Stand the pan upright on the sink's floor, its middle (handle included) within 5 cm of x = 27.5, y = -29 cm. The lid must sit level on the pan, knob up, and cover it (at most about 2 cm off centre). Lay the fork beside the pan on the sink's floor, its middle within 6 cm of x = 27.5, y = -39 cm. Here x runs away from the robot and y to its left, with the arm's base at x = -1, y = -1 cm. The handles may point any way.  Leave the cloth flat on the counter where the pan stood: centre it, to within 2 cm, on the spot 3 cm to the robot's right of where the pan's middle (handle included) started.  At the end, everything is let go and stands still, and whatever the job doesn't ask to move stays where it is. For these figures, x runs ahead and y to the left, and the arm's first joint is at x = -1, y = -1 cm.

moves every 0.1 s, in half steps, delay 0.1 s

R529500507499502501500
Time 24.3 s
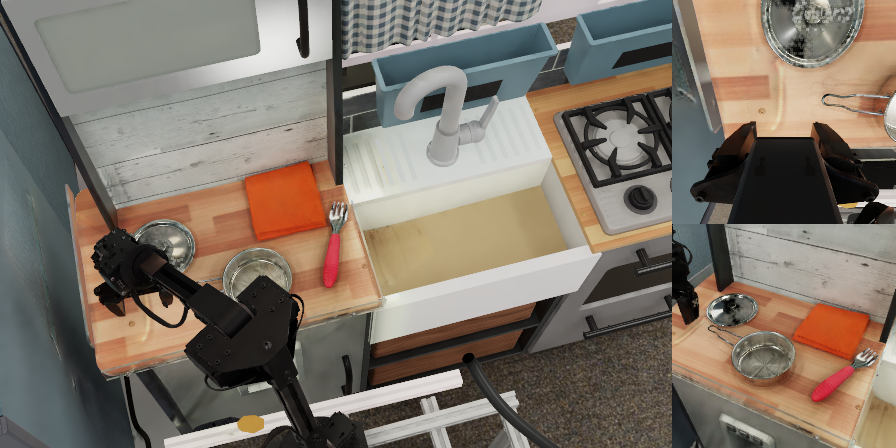C565 R443764345503600497402502479050

R555494517499500504500
R572494522499504504494
R574490529503508506494
R572490528503508506500
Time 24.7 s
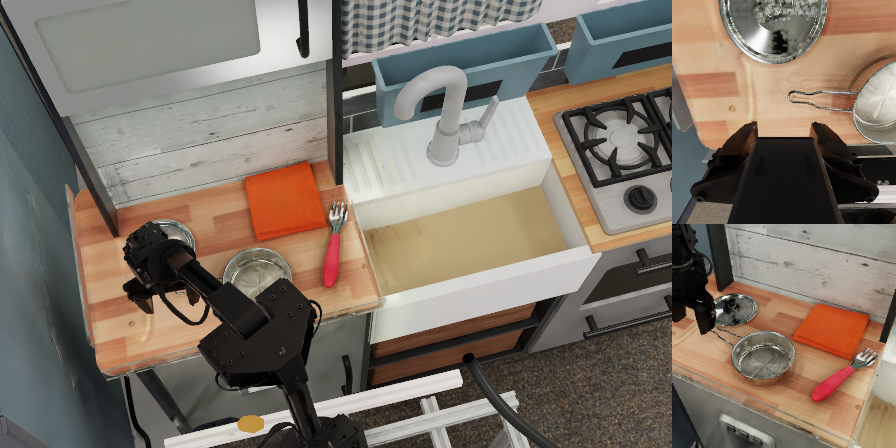C565 R456765347503600493402502481045

R546490520503504506500
R549492520503504506500
R562492521503504506500
R575492525503508506500
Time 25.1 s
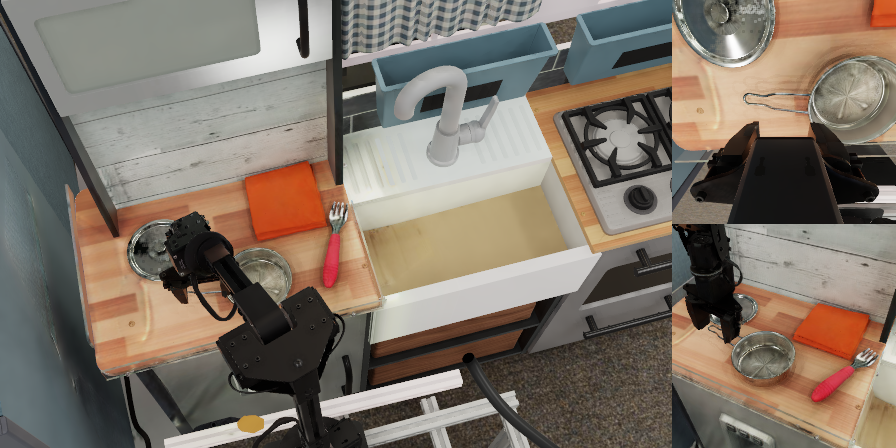C565 R467765350500600492401499483044

R549492520503506506500
R549494520503506506492
R555494520504502504492
R559494518503504503500
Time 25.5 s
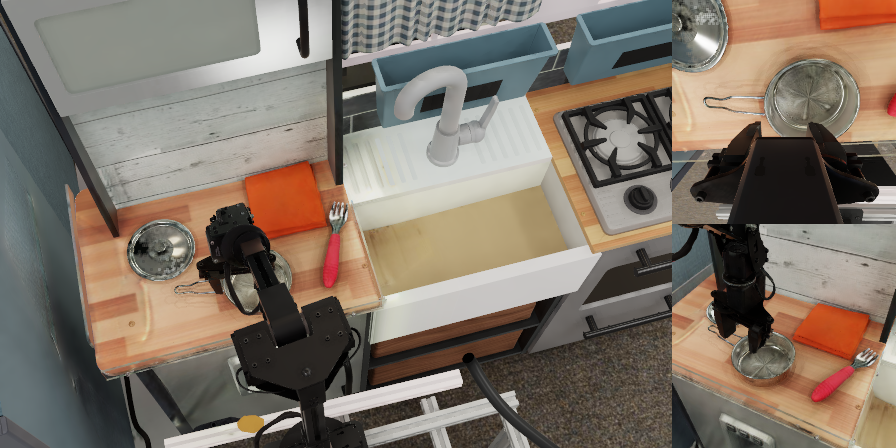C565 R477765353497600492401496486037

R549494517503504503500
R535496513
R526500510503502503500
R523504507
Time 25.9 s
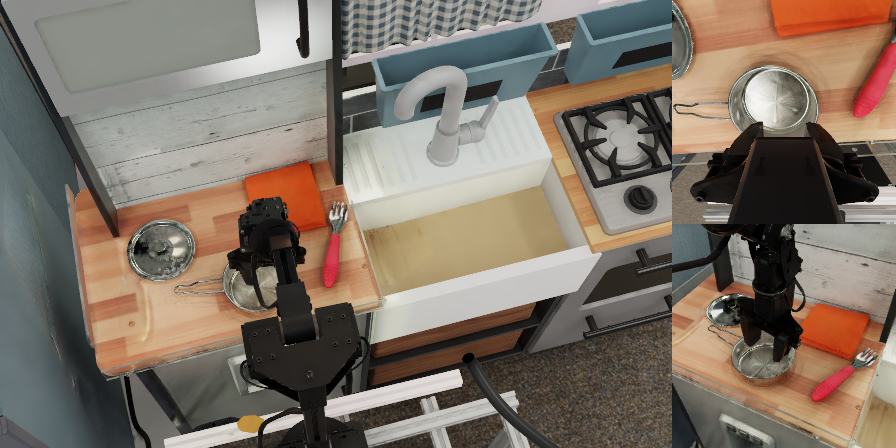C565 R484765355495600492401494489037

R520506508
R517504508503500503500
R517504508
R516506506
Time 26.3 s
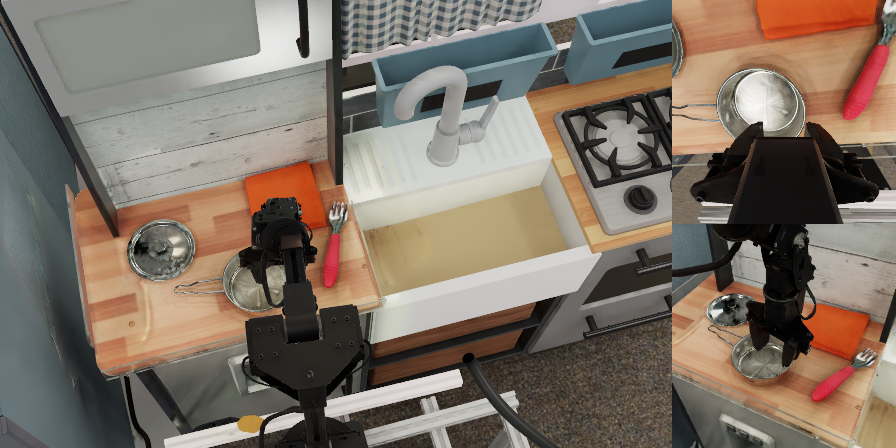C565 R487765356494600494401493490037

R516506506501500501500
R513504506
R509502505
R504500504
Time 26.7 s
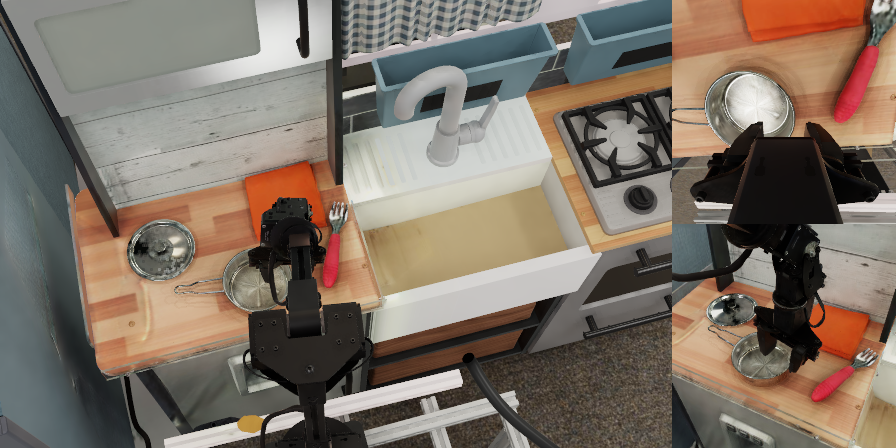C565 R489766356493600493401492491037

R503498503
R502498504
R502498504
R502498504
hold
R502498504
R502498504
R502498504
R502498504
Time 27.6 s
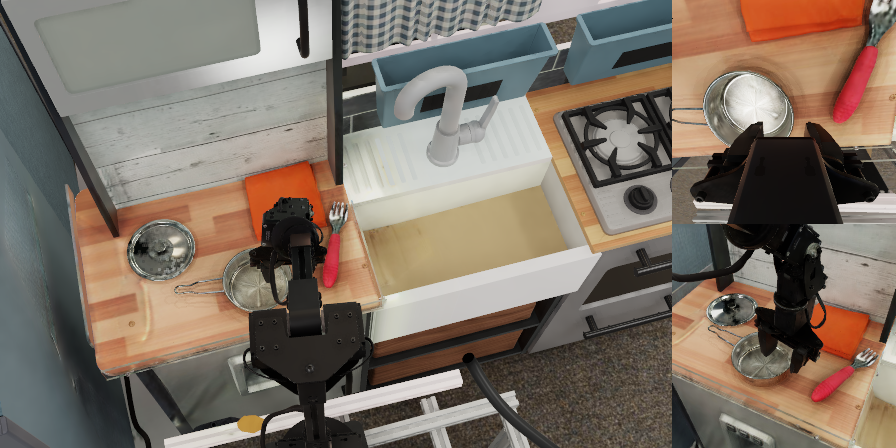C565 R490767356493600494401492490037

hold
hold
R502514504
R503532506
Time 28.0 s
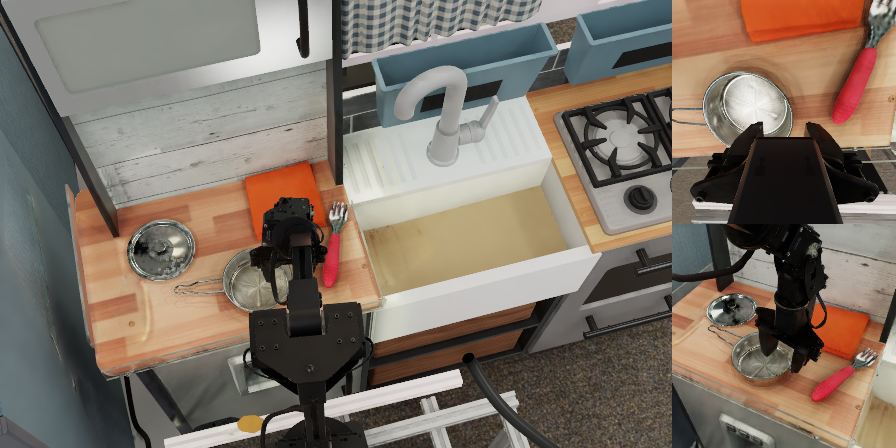C565 R490767357493600495401492489037

R504540501
R503538500
R501532499
R501528496
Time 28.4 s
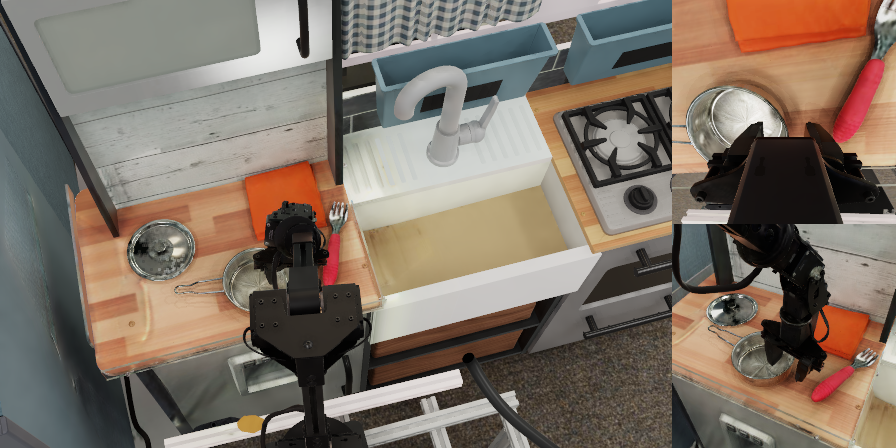C565 R490774359493600495401492489037

R500516494497500500463
R500506497497500500463
R500502497499500499479
R501502499499500499492
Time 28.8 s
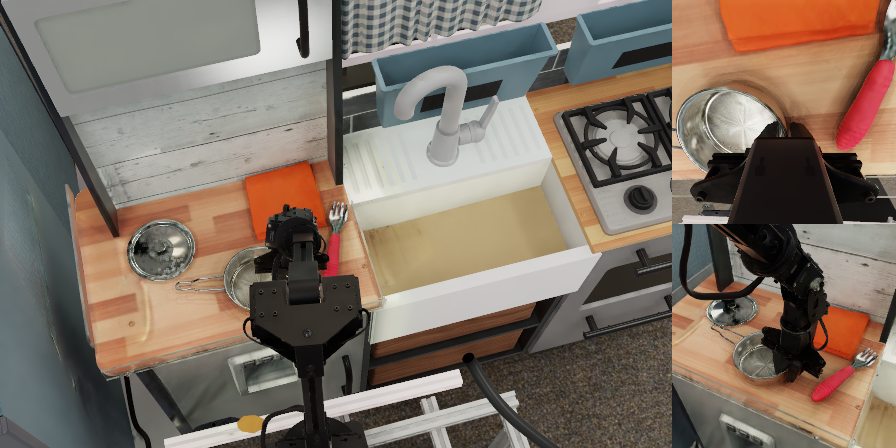C565 R490776358493600495401492490009

R501502499500500500492
R501502499500500500492
R501474499
R500446497
R500430500
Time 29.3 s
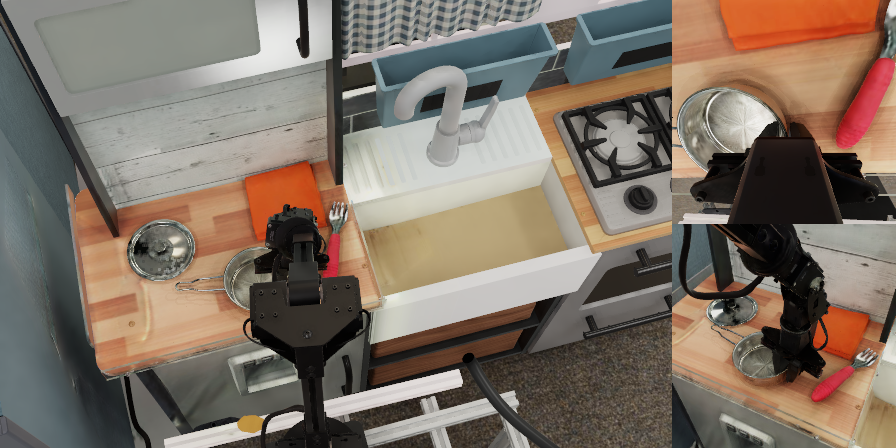C565 R490773356492599492401491489008

R502424504
R502452504
R503480506
R504494501
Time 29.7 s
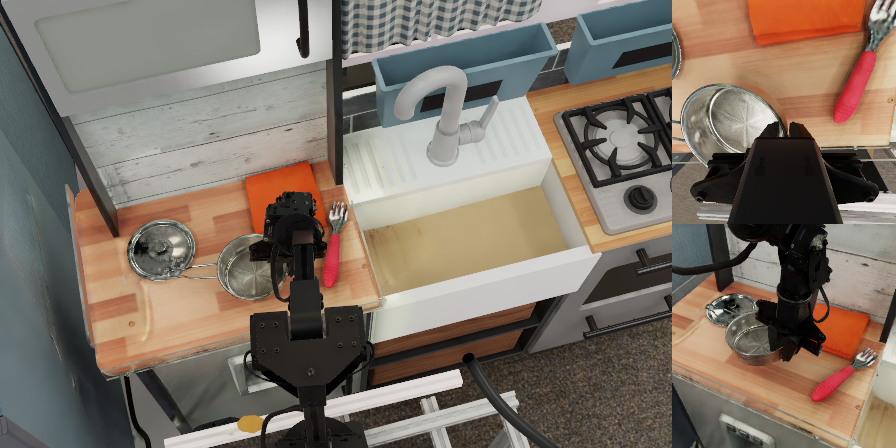C565 R489764357490599494401490489008

R503496500
R503496500
R504496498
R503496500
R504494501
R503496500
R503496500
R503496500
R503496500
R503496500
R503496500
R503496500
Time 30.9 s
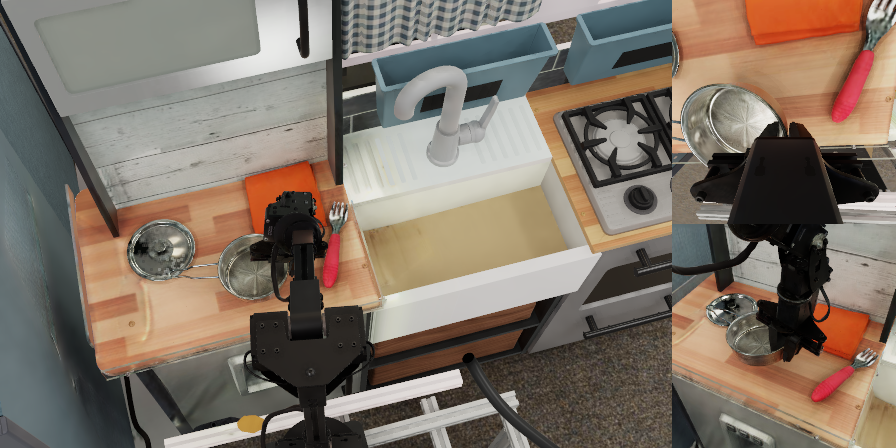C565 R490764357491599493401491489008

hold
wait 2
R529490510
R553482519
R572486525
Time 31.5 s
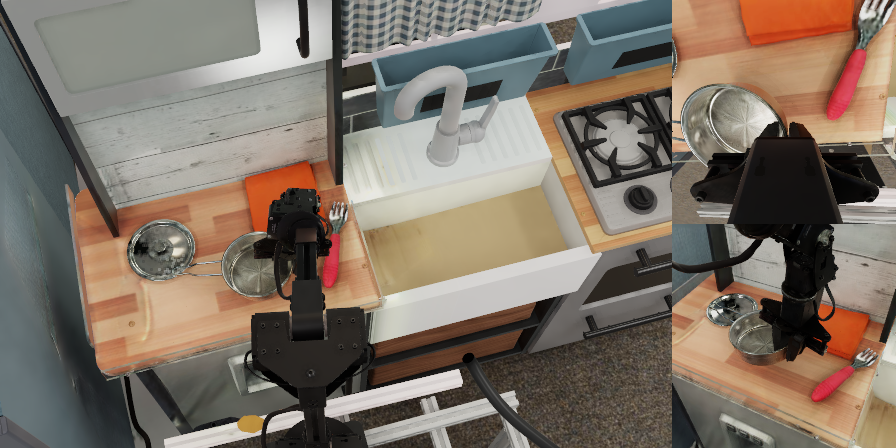C565 R494762359491599493401491490008

R575496525
R575502525
R550506513
R550504513
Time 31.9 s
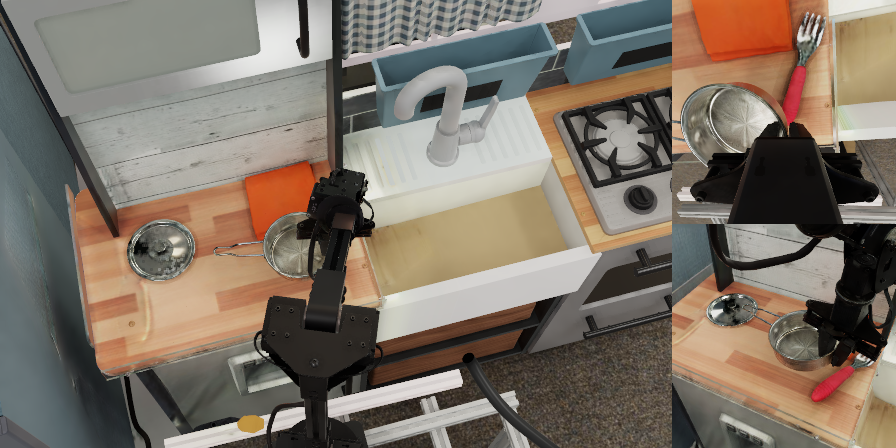C565 R507760364491600496401491492008

R562504518
R573504523
R552506515
R550506513
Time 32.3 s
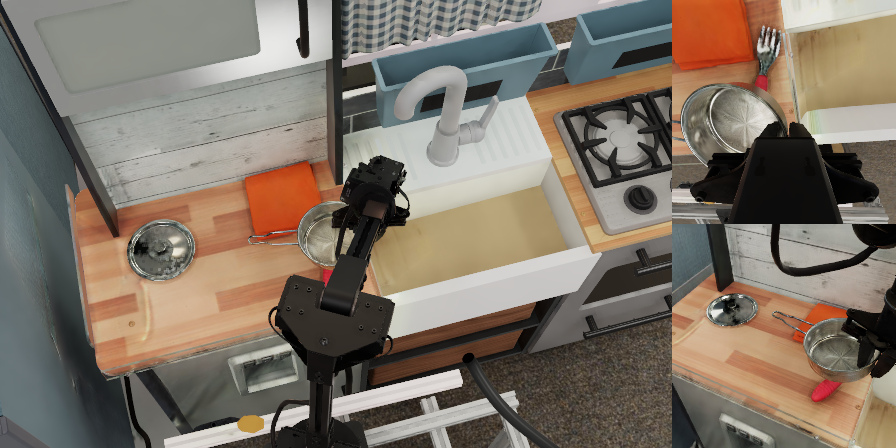C565 R518760368491600496401491492008

R560504517
R572506522
R550508513497500500493
R550506513
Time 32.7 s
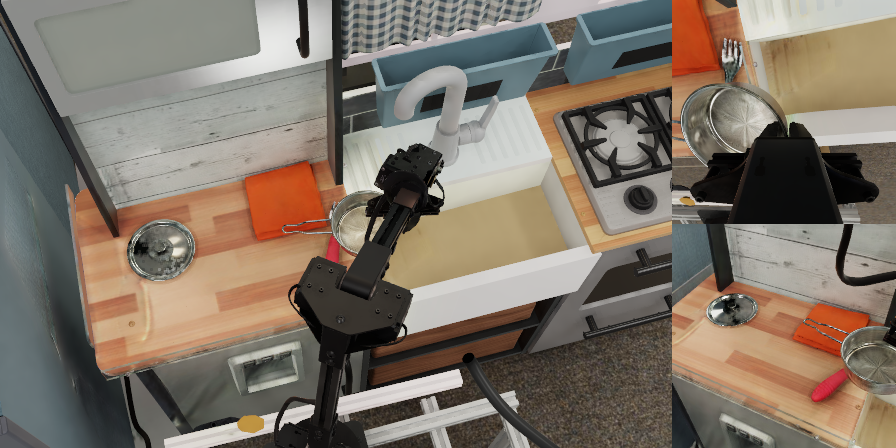C565 R529760372491600496401491492008

R562504518
R572506522
R552510512
R549510512
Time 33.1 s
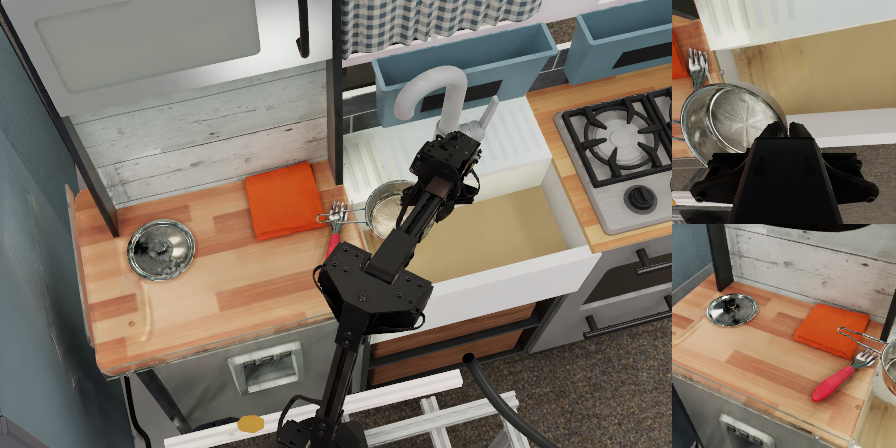C565 R541760376491600496401491492008

R559506518500496500493
R572508522
R550508510
R547524510
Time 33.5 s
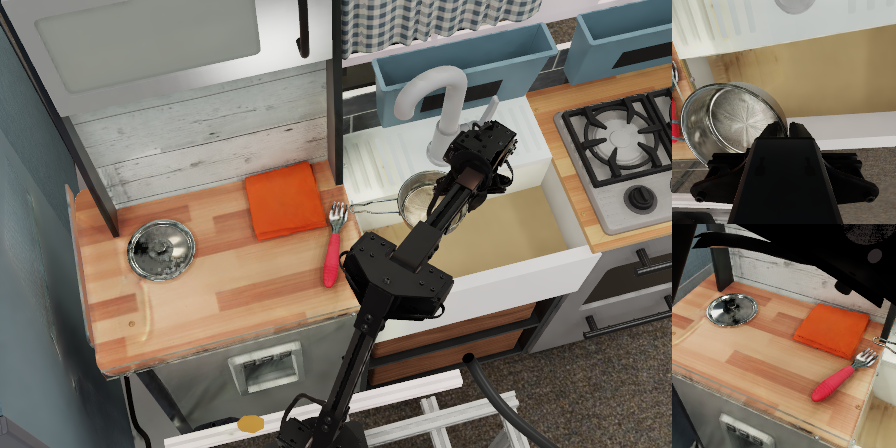C565 R552760380492600497401491491008

R552536515
R560544520
R540564507
R516578501
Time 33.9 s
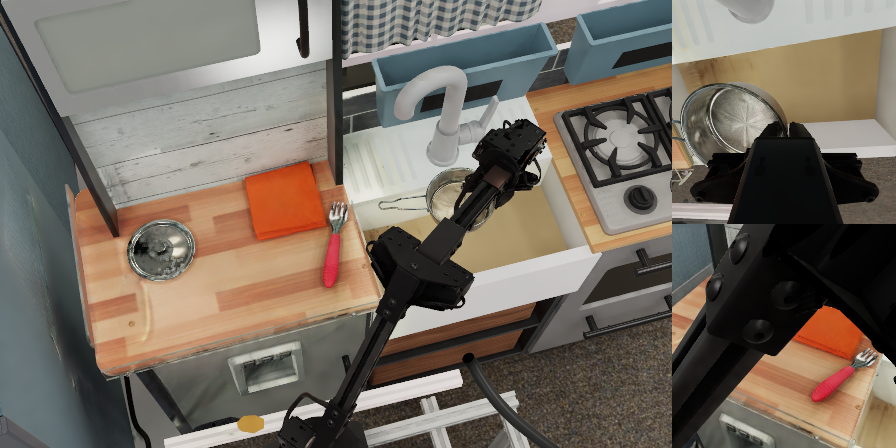C565 R561767383491600496401491491008

R503584500
R497558497
R496558496
R497570497
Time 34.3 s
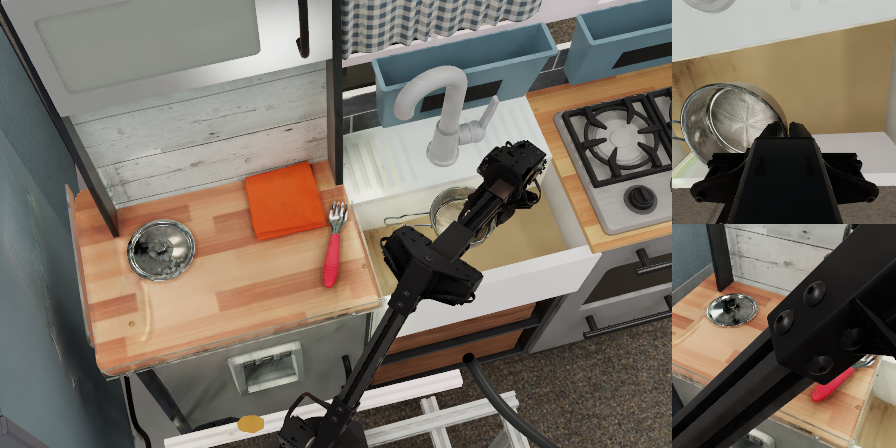C565 R562779383492600496401491491008

R497572500
R494562497497496503493
R494550497
R496542499
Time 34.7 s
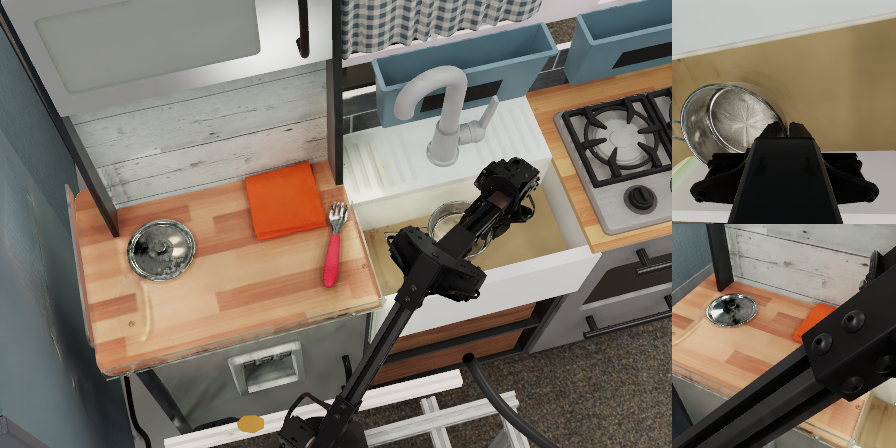C565 R562790383491599495401491490008

R494536500
R494532500
R496530499
R497522500
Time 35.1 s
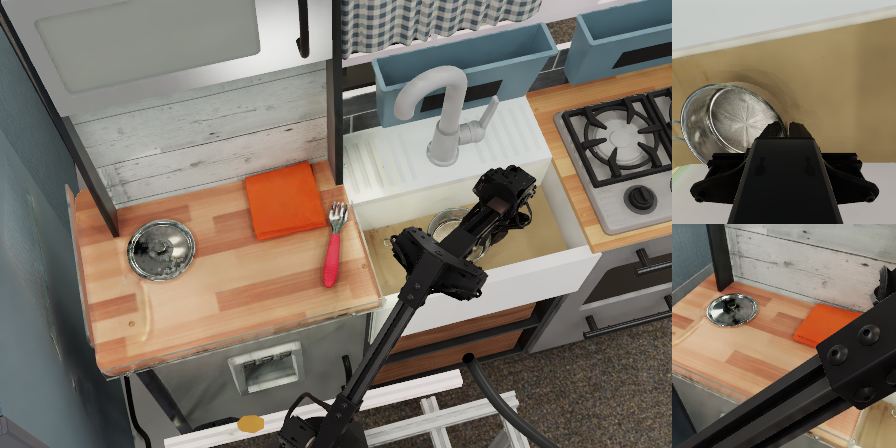C565 R562795383492600495401491490008

R496520502
R496520502
R496522499
R494520500
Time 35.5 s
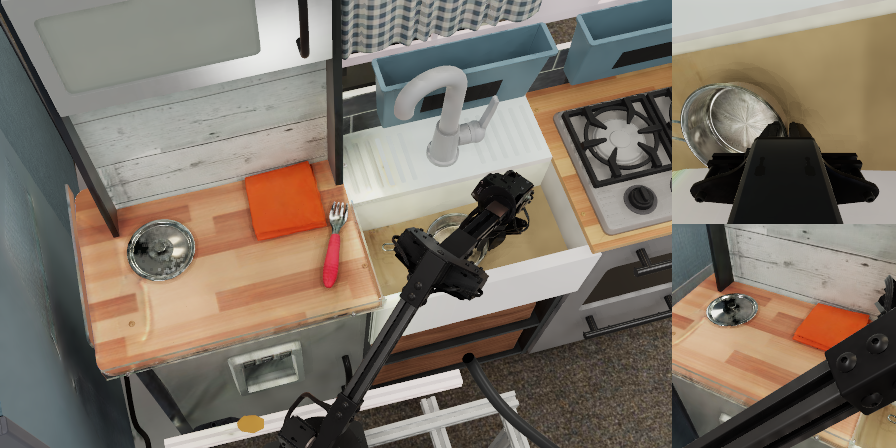C565 R562798382491599494401491490008

R494514500500498500519
R497510500500498500519
R496508502501498501514
R496506502
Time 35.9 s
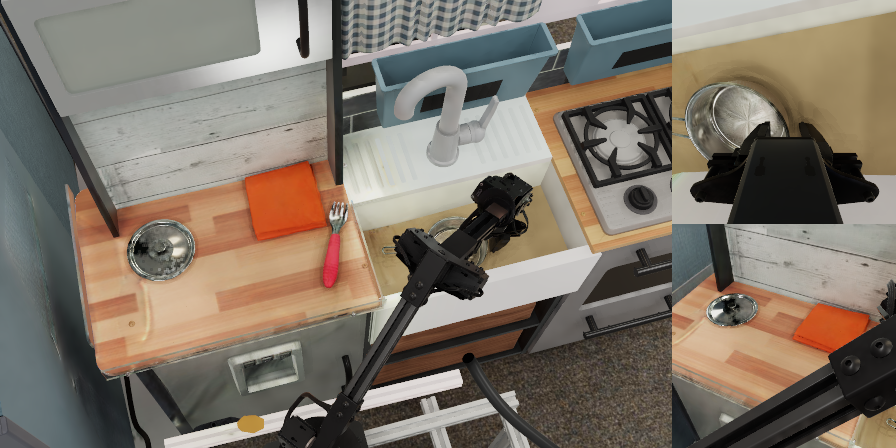C565 R562799382491599494401491490025

R497506500
R496508502
R496508502
R496508502
R496508502
R494508500
R497506500
R497506500
R496506502
R496508502
R497508500
R496508502
R494508500
R494508500
R494508500
R497506500
R496508502
R496478502
R494450500
R479420497501494499500
R463396493503490497500
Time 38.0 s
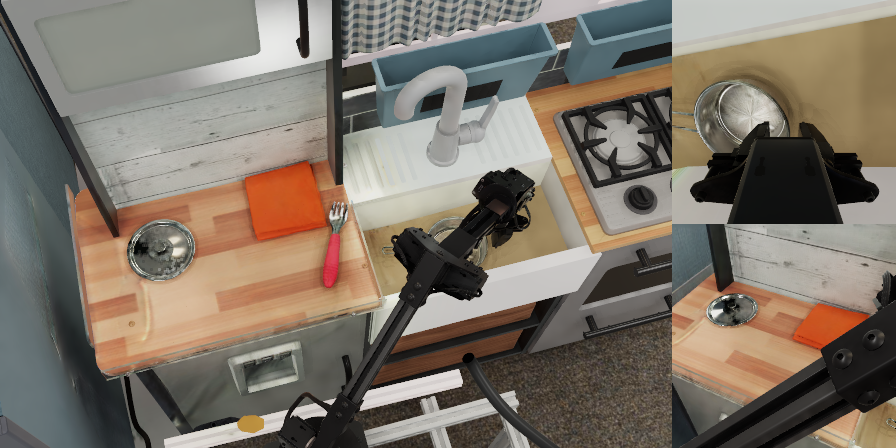C565 R562791382492600496401492490026

R447396490500488497500
R437400492500488497500
R427428494501486499500
R427454494501488499500
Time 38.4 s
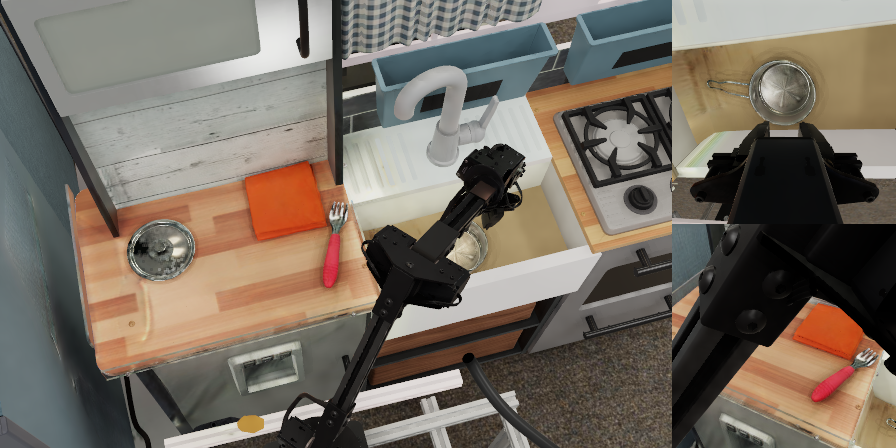C565 R552771380494600496402493482026

R429464492500490497500
R452480497500492497500
R448492498501492499500
R432500495500492500500
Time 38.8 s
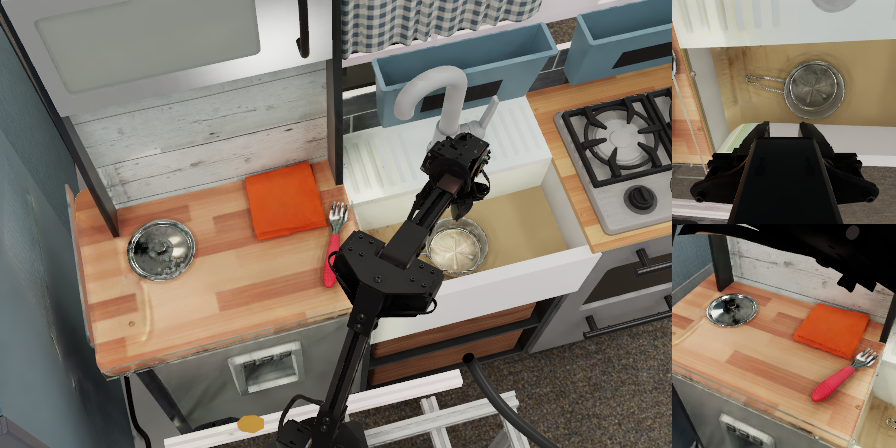C565 R542766378495600495402494479026

R419500494499490499500
R443496500501492499500
R445500498501492499505
R432504495501494499505
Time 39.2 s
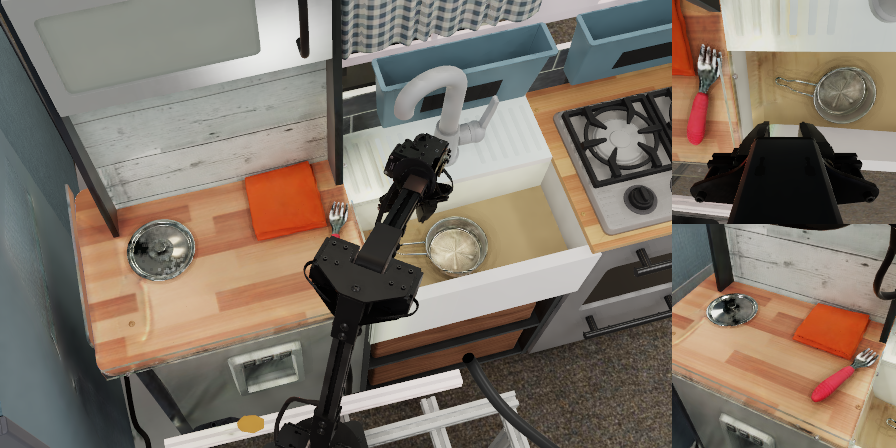C565 R530765378495600494403494476028

R423504492500490497500
R442502499500490497500
R443502497501492499500
R432502495501492499500
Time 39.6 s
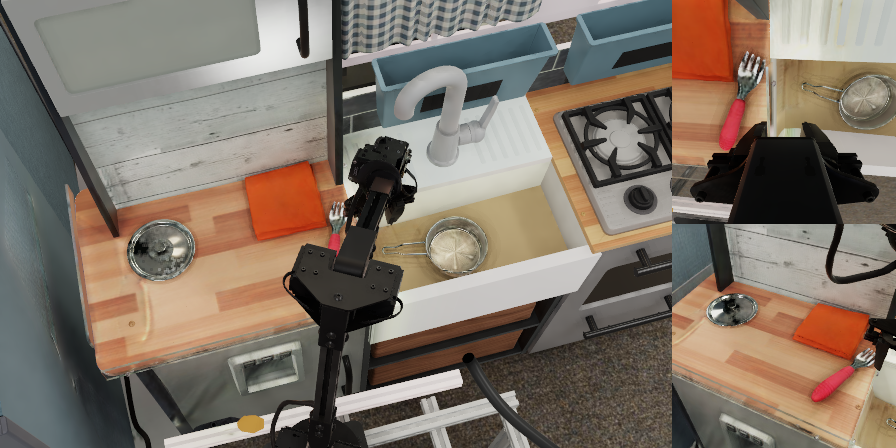C565 R519765377497600494404495473030

R422504491501490499500
R442504496501490499500
R445502496500490500500
R432502495501492499500
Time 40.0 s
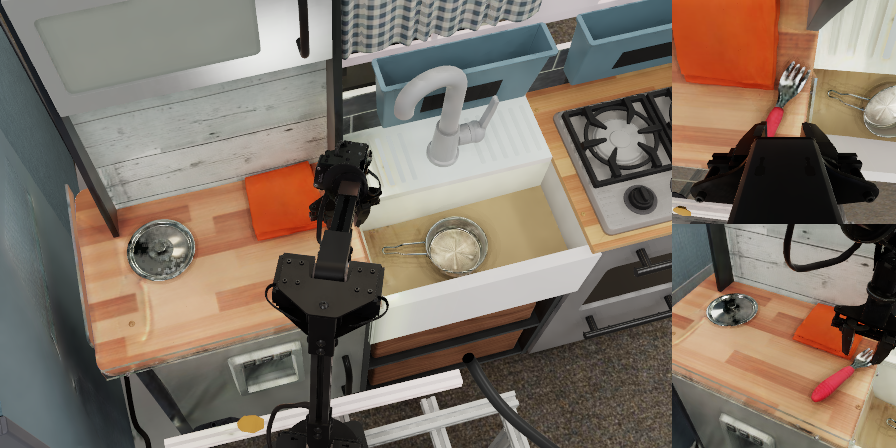C565 R507765376498600494405496470030

R420504492501490499500
R442504493501490499500
R444504493500490497500
R432504492500492497500
